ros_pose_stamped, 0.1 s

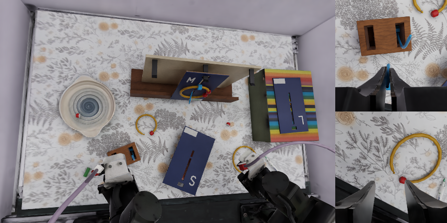R 180 -166 123, 35 12 -93, 66 -73 16, 36. L 204 236 161, 62 10 -78, 27 -96 9, 4. Camera 315 218 702, 12 -19 -97, -1 -98 19
right_pose: {position: {x: 0.1804, y: -0.1664, z: 0.1232}, orientation: {x: 0.912, y: 0.364, z: 0.189, w: 0.010}}
right_gripper: {position: 0.0358}
left_pose: {position: {x: 0.2036, y: 0.2359, z: 0.1615}, orientation: {x: -0.932, y: -0.144, z: -0.333, w: 0.003}}
left_gripper: {position: 0.0040}

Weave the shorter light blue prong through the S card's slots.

right_pose: {position: {x: 0.1845, y: -0.1324, z: 0.1409}, orientation: {x: 0.911, y: 0.333, z: 0.236, w: 0.055}}
right_gripper: {position: 0.0368}
left_pose: {position: {x: 0.1969, y: 0.2182, z: 0.1648}, orientation: {x: -0.947, y: -0.159, z: -0.278, w: -0.033}}
left_gripper: {position: 0.0006}
